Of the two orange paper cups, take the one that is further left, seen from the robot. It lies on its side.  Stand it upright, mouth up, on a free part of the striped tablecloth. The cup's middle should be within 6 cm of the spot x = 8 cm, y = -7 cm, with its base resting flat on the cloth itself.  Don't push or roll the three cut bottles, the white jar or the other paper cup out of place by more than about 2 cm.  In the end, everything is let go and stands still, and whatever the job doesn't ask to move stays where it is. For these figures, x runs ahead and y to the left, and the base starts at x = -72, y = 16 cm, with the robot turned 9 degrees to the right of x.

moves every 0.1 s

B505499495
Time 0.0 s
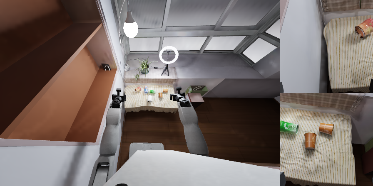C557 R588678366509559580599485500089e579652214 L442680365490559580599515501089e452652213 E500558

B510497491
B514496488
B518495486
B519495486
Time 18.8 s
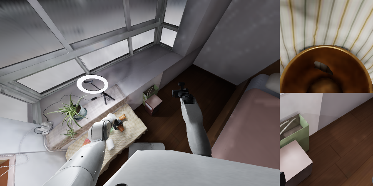C557 R588662366509559580599485500089e580652216 L429775300531590469571499570070e442633270 E500558

R500503500 L483500508501498503500e495505494
R500503499 L477498509502499505500e495505492
R500503500 L476497510502498505500e494506491
R500502500 L476496511502498504500e492506490
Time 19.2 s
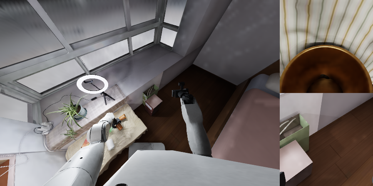C557 R588662366509559580599485500089e580652216 L423774305528592473569501573070e440634267 E500558

L476495512502499504500e490507487
R500502500 L480495513503499503500e488508485
R500502500 L485496511503499503500e487508482
R500502499 L489496509e485509479
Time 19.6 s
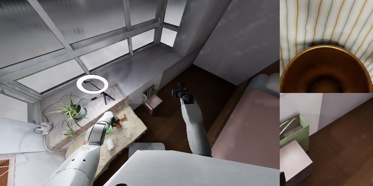C557 R588662366509559580599485500089e580652216 L418772310525594475568501573070e437636263 E500558

R500502499 L495496506502500500500e484509478
R500503500 L502500496e485507481
R500503500 L508503489498502498500e487505484
R500503500 L514505486498502497500e488504486
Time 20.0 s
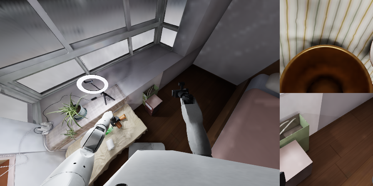C557 R588662366509559580599485500089e580652216 L422771308527593475569499572070e432639255 E500558

R500502500 L512504485497502497500e488504487
R500502500 L513502486498501497500e488503487
L509503483497501498500e489503487
R500502500 L510504484498500497500e491502490
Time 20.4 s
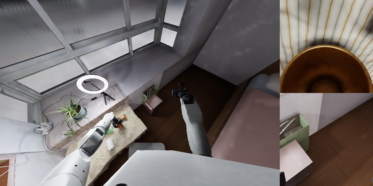C557 R588662366509559580599485500089e580652216 L429771304532591472570498572070e428639251 E500558

L506505483497501498500e495502494
R500502500 L502504488e496502496
L499502496e498502499
hold
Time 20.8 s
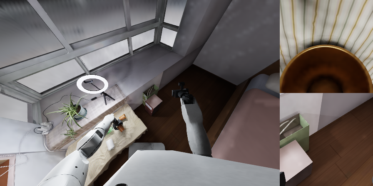C557 R588662366509559580599485500089e580652216 L430772299532589469570499571070e427640249 E500558

L498502499
R500502500 L498502500
R500502500 L498502499
R500502500 L499502500
R500502500 L499502499
R500502499 L498502500
R500502499 L498502499
R500503500 L498502500
R500502500 L499502500
R500502500 L498502500
R500502500 L499502499
R500503499
R500502500 L499500499
R500502500 L498498499501499501500
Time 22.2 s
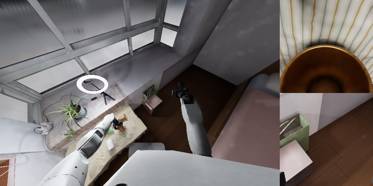C557 R588662366509559580599485500089e580652216 L431772300532590470571498571070e426640247 E500558

R500502500 L497496499502498503500
R500502500 L495495495503497505500
R500502500 L495493492505495506500
R500502500 L496491491506494507500
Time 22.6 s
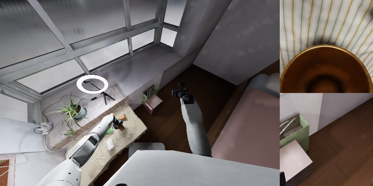C557 R588662366509559580599485500089e580652216 L431768301527594478566498575070e418639237 E500558

R500502499 L493489488507493510500
R500502499 L493487488508493512500
R500503500 L495486485509492512500
R500502500 L494487484508491513500
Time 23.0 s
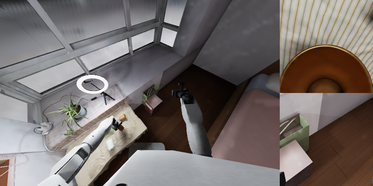C557 R588662366509559580599485500089e580652216 L429761299513599493556498583070e408637222 E500558

R500502500 L493488481508491514500
R500503500 L493489481508492515500
R500503500 L493490480507492515500
R500502500 L493491479506491515500
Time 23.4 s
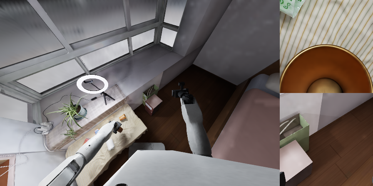C557 R588662366509559580599485500089e580652216 L427757294495600504546499589070e404635210 E500558

L493492479507491515500
L493494479506491515500
R500502499 L492496477505491515500e495498489
L493497478505491515500e496499493
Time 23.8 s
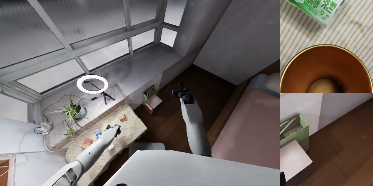C557 R588662366509559580599485500089e580652216 L423753285469595510532500595070e404635203 E500558

R500503500 L493498479504492516500
R500502500 L490498485505491516500
R500502500 L493502483504491516500
R500502500 L498505480503491516500
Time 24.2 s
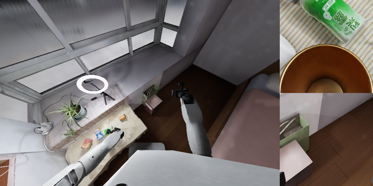C557 R588662366509559580599485500089e580651216 L422753276449585511522500598070e404635204 E500558

R500503500 L493506481502490517500
R500502500 L477500496507489520500e513492538
L474495505506490520500e528490530
R499496498 L489498501502492516500
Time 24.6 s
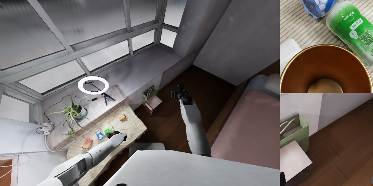C557 R589667367509559580599485500089e580652216 L414759272432573507510500599070e406637214 E500558

R499496498 L506502495501492513500
R499496498 L508511485500491513500e583512489
R498496498 L507521476498491514500e590519492
R499498499 L506529475497492512500e589521500
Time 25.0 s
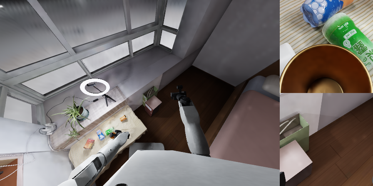C557 R589673366508559580599486500089e580652215 L413767275422562504502497600070e428647213 E500558

L508530477497493510500e583518509
L511524481497495507500e568512510
L512522483497497504500e556508512
L513518488497499501500e542504513
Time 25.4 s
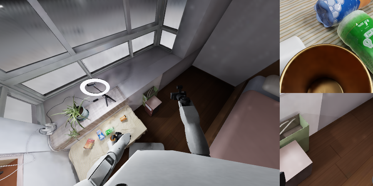C557 R589673366508559580599486500089e580652215 L413775269417556498497499600070e447651216 E500558

L513512494
L507505502
L501503505
R500498500 L498504503
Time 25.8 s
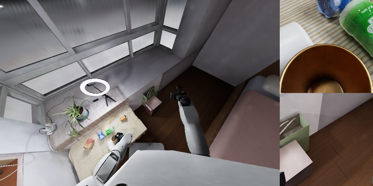C557 R589674366508559580599486500089e579652215 L415778269417556499498500600070e454652220 E500558

R499498500 L500502500
R500498500 L505502500e514498504
R500498500 L504502501e515498505
R500498500 L506502499
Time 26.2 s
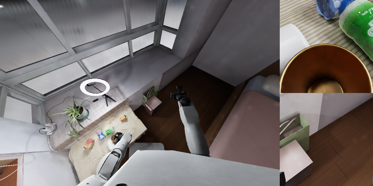C557 R588674366508559580599486500089e579652214 L413779270417555498498499600070e458652223 E500558

R500498500 L506502498
R500498500 L503500500
R500498500
R500498500
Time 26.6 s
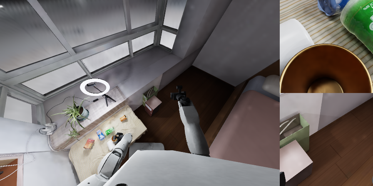C557 R588674366508559580599486500089e579652214 L415780269417555498498500600070e459652223 E500558

R500498500
R500498500
R500498500
R500498500
R500498500
R500498500
R500498500
R500498500
R500498500
R500498500
R500498500 L501499500500500500514
R500498500 L500499500500500500514
R500498500 L500497500501500500510
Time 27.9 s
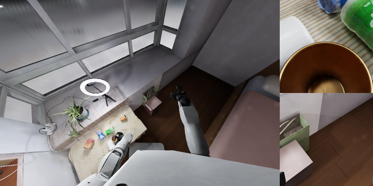C557 R588674366508559580599486500089e579652214 L416781269418557498498500600082e459652224 E500558

R500498500 L499496500
R500498500 L498496499
R500498500 L497497497
R500498500 L496497496
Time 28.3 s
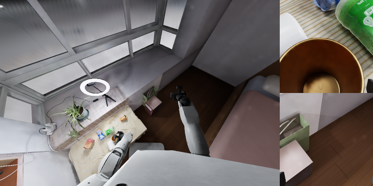C557 R588674366508559580599486500089e579652214 L417780271418557499499499600083e459652224 E500558

R500498500 L502491496
L508486498
R500498500 L509481498
L507480495
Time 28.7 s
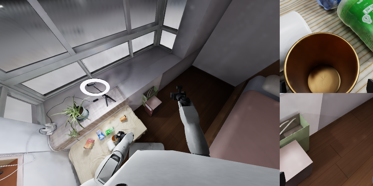C557 R588674366508559580599486500089e579652214 L422776270419558498497500600083e457652216 E500558

R500498500 L504474496e497498465
R500498500 L503470496e531497458
R500498500 L505467493
R500498500 L516466488e569492459
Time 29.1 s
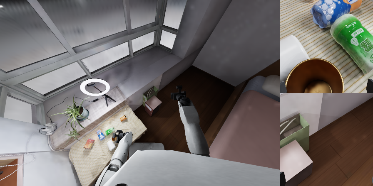C557 R588674366508559580599486500089e579652215 L419766273417556499498499600083e462652205 E500558

L518475487e555492470
L512483488e536493481
L506492490
R500498500 L500497495
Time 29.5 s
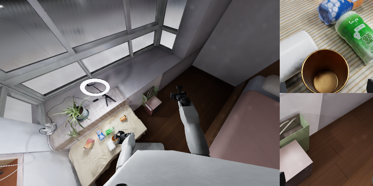C557 R588674366508559580599486500089e579652214 L424762270418557498498500600083e475650198 E500558

L497496499
L497496499
L498496499
L497497499
L498497499
L498496499
L498496500
R500498500 L498497499
L497497499
R500498500 L498497499
L498496500
R501498500 L497496500
L498497499
L498497499
L498497499
L498497499
L499498499
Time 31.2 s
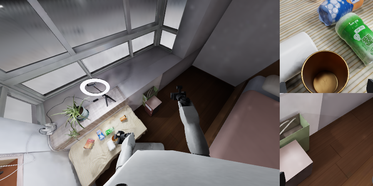C557 R588674366508560580599486500089e579652214 L423762270418557499498499600083e475650198 E500558

L500498499
R500498501
hold
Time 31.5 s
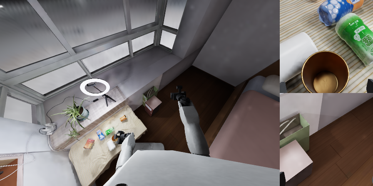C557 R588674366508560580599486500089e579652214 L423762270418557499498499600083e475650198 E500558

done
